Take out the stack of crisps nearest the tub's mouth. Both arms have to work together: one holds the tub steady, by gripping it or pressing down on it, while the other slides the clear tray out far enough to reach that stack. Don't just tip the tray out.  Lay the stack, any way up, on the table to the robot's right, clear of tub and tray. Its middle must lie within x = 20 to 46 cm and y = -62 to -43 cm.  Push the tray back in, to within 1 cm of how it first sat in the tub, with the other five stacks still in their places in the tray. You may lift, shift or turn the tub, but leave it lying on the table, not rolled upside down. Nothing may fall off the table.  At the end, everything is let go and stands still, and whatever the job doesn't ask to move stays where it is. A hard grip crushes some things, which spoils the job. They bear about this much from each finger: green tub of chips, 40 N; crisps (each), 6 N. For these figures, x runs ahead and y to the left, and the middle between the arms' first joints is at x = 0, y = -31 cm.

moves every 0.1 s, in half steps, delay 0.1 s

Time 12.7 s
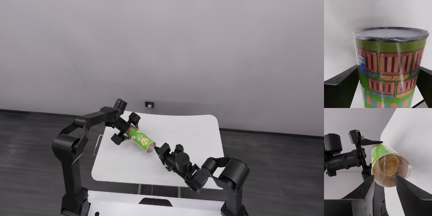C551 R489694338430523568525597493024 L459707368541591508560467573066

R482506511501500501493
R485506514500500500506
R485504514
R485506514
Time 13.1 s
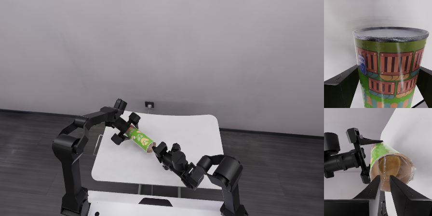C551 R486695340430523568524597493013 L459707368541591508560467573066

R482506517
R484504515
R488504511
R495500506500500500487
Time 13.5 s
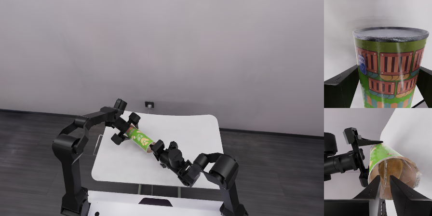C551 R483696343430523568525597493013 L459707368541591508560467573066

R497500503500500500487
hold
hold
hold
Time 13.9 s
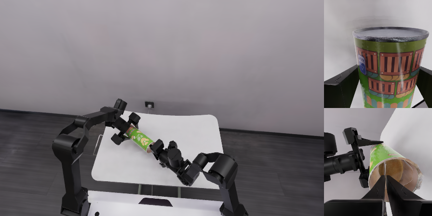C551 R482696344430523568525597493001 L459707368541591507560467573066

hold
R504498496
R510496492
R516500485
R522498482
